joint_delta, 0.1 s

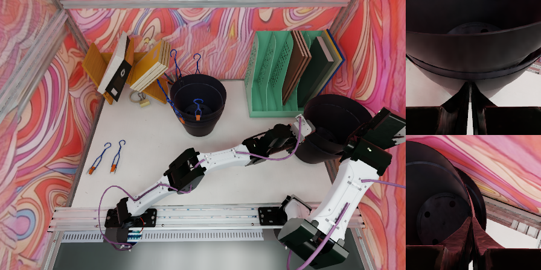R joints -41 54 65 -41 18 23, 190 -523 282, 41 -78 -47, -91 -37 -18, 1. L joints -69 147 129 11 0 0, 259 -378 172, 35 -93 -12, -93 -36 0, 3. Camera -111 15 849, 50 0 -86, -1 -100 -1

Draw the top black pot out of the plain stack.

R503505582463489495499 L501522525485501499499
